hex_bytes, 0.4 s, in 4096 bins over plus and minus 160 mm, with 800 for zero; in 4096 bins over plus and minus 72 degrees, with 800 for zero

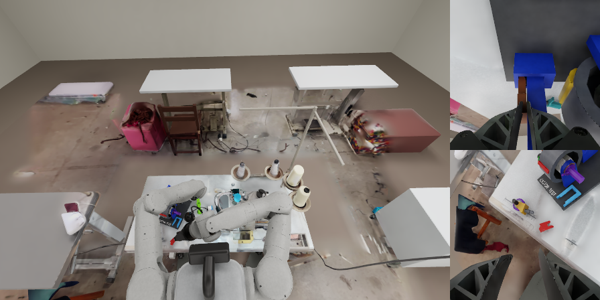R -230 940 289, -59 80 12, 71 45 54, 32. L -337 1123 586, -62 75 23, -31 3 -95, 9. Camera 1216, -2 75 66, 100 2 0

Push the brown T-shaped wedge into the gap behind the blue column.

8008008008008008009AD8337FC8378067EB7FAFFF
